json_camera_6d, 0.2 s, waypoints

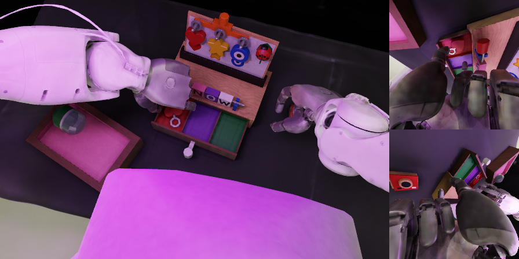R 183 -25 746, -35 33 88, -37 81 -45, 31, tips -49 -75 199, -45 -114 197, -26 -77 97, -6 -78 92, 12 -86 82. L -51 -57 754, -2 10 99, 99 -14 3, 51, tips -52 67 197, -50 130 197, -27 81 95, -5 83 90, 13 89 80. Camera 794, 0 -28 -96
{"right": {"position": [0.183, -0.025, 0.746], "rotation": [0.861, 0.483, 0.160, -0.372, 0.812, -0.449], "gripper": 0.031, "thumb": [-0.049, -0.075, 0.199], "index": [-0.045, -0.114, 0.197], "middle": [-0.026, -0.077, 0.097], "ring": [-0.006, -0.078, 0.092], "little": [0.012, -0.086, 0.082]}, "left": {"position": [-0.051, -0.057, 0.754], "rotation": [-0.142, -0.985, 0.097, 0.990, -0.140, 0.033], "gripper": 0.051, "thumb": [-0.052, 0.067, 0.197], "index": [-0.050, 0.130, 0.197], "middle": [-0.027, 0.081, 0.095], "ring": [-0.005, 0.083, 0.090], "little": [0.013, 0.089, 0.080]}}

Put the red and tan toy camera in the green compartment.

{"right": {"position": [0.253, -0.042, 0.780], "rotation": [0.989, 0.049, -0.141, -0.087, 0.957, -0.276], "gripper": 0.033, "thumb": [-0.049, -0.076, 0.199], "index": [-0.045, -0.113, 0.197], "middle": [-0.026, -0.077, 0.097], "ring": [-0.006, -0.078, 0.092], "little": [0.012, -0.086, 0.082]}, "left": {"position": [-0.051, -0.057, 0.754], "rotation": [-0.137, -0.986, 0.096, 0.990, -0.134, 0.040], "gripper": 0.052, "thumb": [-0.052, 0.067, 0.197], "index": [-0.050, 0.129, 0.197], "middle": [-0.027, 0.081, 0.094], "ring": [-0.005, 0.083, 0.090], "little": [0.013, 0.089, 0.080]}}
